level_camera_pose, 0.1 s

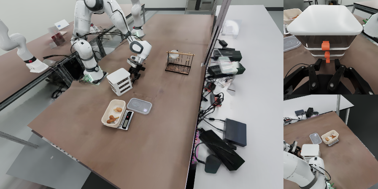R -182 715 792, -54 76 -38, -60 -2 80, 48. Camera 744, -8 76 65, 99 10 0
R455679448446576462440498580048

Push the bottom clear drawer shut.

R454678447450577460438500578048
